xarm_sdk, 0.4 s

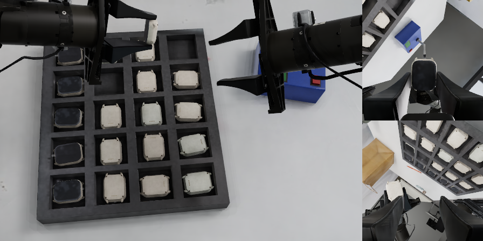R 320 -89 212, 17 81 -56, -81 -20 -55, 52. L 369 29 217, 25 -88 -40, 67 -14 73, 37. Camera -10 0 724, 41 -5 -91, -1 -100 5
right.set_servo_cartesian([320.3, -89.3, 211.8, -135.6, 38.7, -44.6])
right.set_gripper_position(443)
left.set_servo_cartesian([369.2, 29.4, 217.2, 118.5, 33.5, 32.5])
left.set_gripper_position(317)

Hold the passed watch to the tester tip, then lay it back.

right.set_servo_cartesian([344.1, -80.2, 239.7, -121.9, 45.2, -44.6])
right.set_gripper_position(449)
left.set_servo_cartesian([345.4, -36.4, 240.6, 117.7, 49.9, 31.9])
left.set_gripper_position(225)
